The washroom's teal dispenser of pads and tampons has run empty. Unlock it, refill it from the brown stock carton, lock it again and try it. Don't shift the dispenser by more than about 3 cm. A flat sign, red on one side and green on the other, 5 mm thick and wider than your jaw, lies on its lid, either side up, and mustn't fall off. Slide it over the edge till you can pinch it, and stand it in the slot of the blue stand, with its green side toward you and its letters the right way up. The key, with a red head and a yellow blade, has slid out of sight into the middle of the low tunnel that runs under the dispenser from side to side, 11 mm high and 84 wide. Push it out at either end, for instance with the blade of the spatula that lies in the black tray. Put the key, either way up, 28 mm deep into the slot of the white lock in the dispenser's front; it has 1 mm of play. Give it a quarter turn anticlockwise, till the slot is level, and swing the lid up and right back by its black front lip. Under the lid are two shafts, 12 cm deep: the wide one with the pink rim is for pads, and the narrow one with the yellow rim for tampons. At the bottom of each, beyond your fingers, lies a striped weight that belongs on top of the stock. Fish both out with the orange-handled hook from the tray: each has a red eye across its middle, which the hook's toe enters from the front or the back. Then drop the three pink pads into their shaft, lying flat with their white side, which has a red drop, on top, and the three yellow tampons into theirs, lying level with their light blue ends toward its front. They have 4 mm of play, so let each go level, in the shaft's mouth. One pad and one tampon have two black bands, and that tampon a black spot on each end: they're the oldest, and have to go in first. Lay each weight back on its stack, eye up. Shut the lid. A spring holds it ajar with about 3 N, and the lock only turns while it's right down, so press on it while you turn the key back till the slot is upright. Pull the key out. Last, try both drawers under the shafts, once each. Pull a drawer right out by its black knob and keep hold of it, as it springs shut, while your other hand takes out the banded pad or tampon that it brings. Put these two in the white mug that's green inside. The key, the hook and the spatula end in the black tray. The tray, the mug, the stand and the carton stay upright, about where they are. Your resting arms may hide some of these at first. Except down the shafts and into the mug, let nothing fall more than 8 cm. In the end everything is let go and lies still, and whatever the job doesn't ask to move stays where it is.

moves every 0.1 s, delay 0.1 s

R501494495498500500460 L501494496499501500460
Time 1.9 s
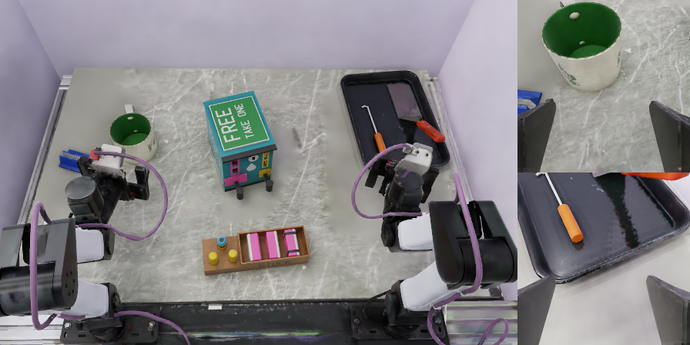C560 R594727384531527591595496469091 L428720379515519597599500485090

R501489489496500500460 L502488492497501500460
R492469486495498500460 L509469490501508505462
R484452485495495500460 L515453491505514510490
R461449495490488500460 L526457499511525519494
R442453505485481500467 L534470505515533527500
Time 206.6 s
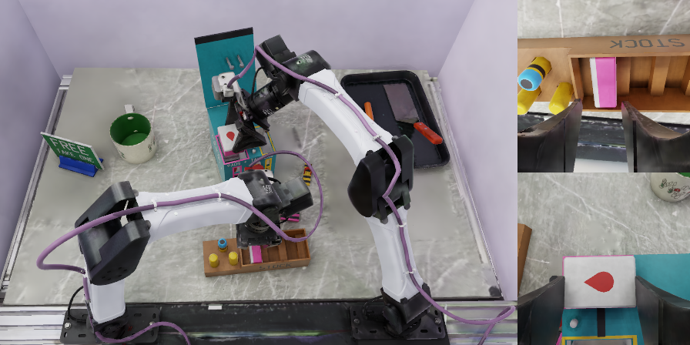C560 R489695382421557478472498596065 L505724333495596526599501513037

R501504500
hold
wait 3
R502500500 L503502501501500498500
R503500501499501501490 L504505501
R503501500 L504512501
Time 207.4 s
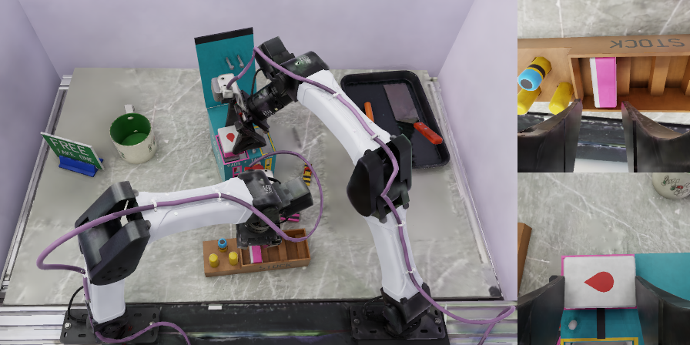C560 R489697382422558477472500596065 L505724333495596526599501513037

R503501500 L502518499
R501495501 L500523499
R500490502502500503490 L500526499
R499489503503500503490 L500525499
R499489503503500503490 L499524499
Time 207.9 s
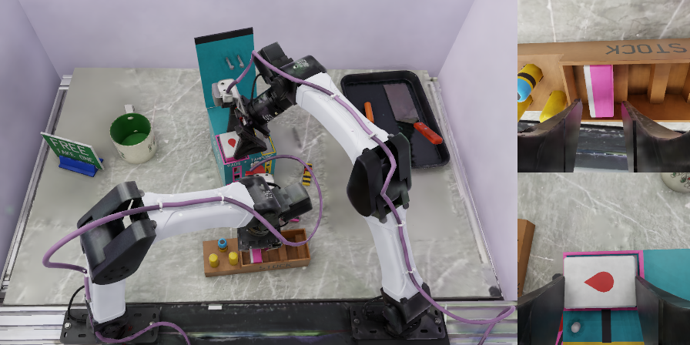C560 R489700381423558475472503596065 L506729333496596527599500513037

R498492503503500503490 L499519499
R498495503503500504490 L498515499500500501500
R499498502503500503490 L499511499
R500499501502500503490 L498509499
R501497502502501502490 L497508499
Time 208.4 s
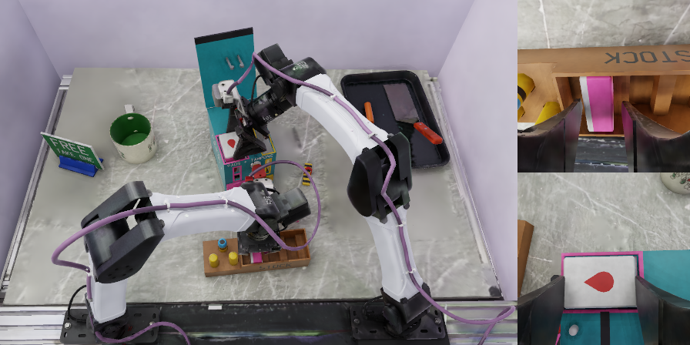C560 R489701381422557475471503596065 L506733333497596527599500513037

R501497502 L496507499
R501498501 L496507499
R501498501 L496507498
R501497502 L496506499
R501498502 L498504499
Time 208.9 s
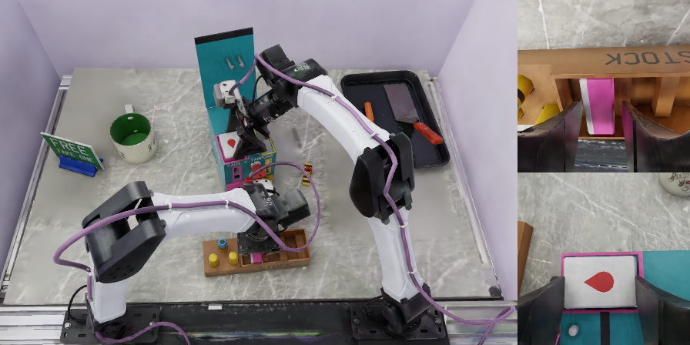C560 R489701381421556475471502596065 L505734333496596527599501513037

R501497502
R501498502
R501498502
R501498502
R501498501
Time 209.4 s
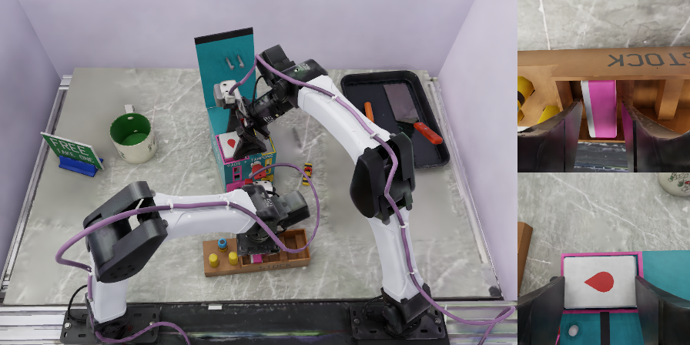C560 R489701382421556476472502596065 L505735332495596527599501513037

R501498501
R501498501
R501498501
R500498501
R500498501
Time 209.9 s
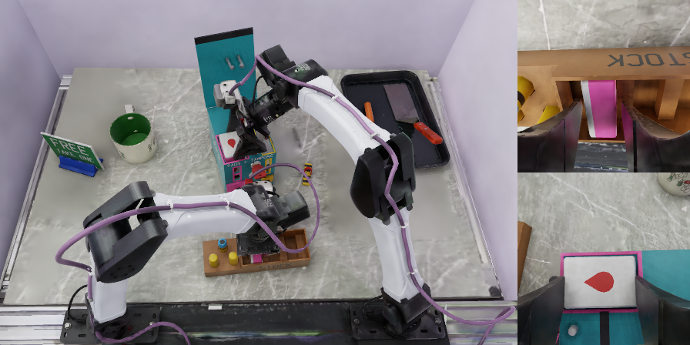C560 R489701382421556476472501596065 L505735332495596527599501513037

R500498501
R500498501
R500498500
R500498500
R500498500
R500498501
R500498500
R500498500
R500498500
R500498500
R500498500
R500498500500499500514
R500498500500500500514
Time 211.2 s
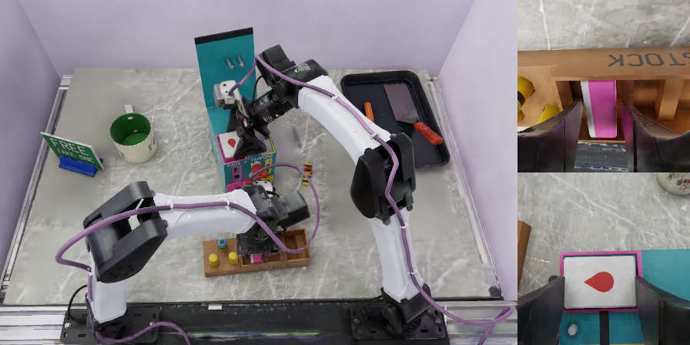C560 R489701382421557477472501596065 L505735332495596527599501513037

R500498500500500500514 L500499500500500499463
L500499501500500499463
R501495499 L500499500500500500476
R503491498 L500499500499500500476
R516482499497502498510 L499497500499500500476
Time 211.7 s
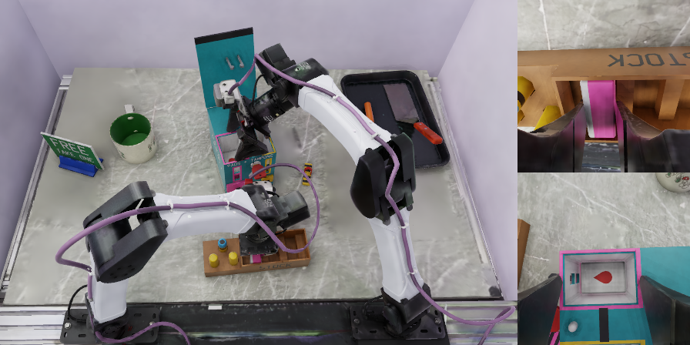C560 R490700382422558478473500596078 L505735332495596527599501513025

R528473499495504495510 L499494500
R552479495489513487507 L500486500
R571493488482521479500 L499478500
R587512477473532472500 L499466500
R594517471469539468500 L498456500500501500490
